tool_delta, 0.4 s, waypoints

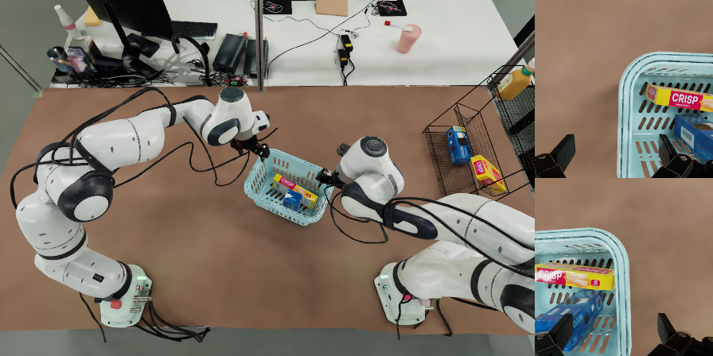R 236 1022 445, -13 99 7, 88 15 -45, 89. L -55 1027 590, 13 99 -2, 92 -13 -38, 89. Camera 1258, 0 90 44, 100 0 0

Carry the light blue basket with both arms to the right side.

R502504487499499500499 L491502483499496501499
